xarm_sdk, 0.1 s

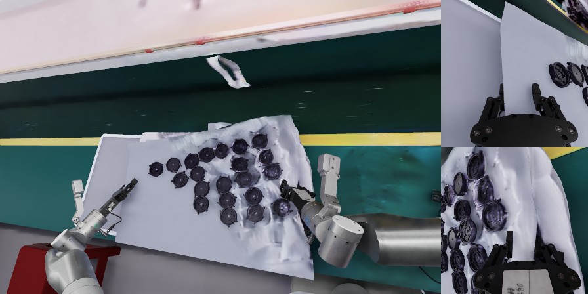R 326 150 134, 55 52 -66, -2 -78 -63, 27. L 304 680 134, 85 -30 -43, 0 -82 57, 35. Camera 157 -7 945, 30 40 -87, 14 -91 -38
right.set_servo_cartesian([326.4, 150.1, 134.4, -136.2, -24.5, -23.4])
right.set_gripper_position(330)
left.set_servo_cartesian([303.7, 680.0, 133.6, 127.0, -44.5, 42.9])
left.set_gripper_position(432)

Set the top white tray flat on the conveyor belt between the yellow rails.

right.set_servo_cartesian([325.6, 152.9, 140.4, -135.1, -24.6, -23.3])
right.set_gripper_position(238)
left.set_servo_cartesian([307.0, 674.6, 136.8, 126.0, -44.7, 43.0])
left.set_gripper_position(348)
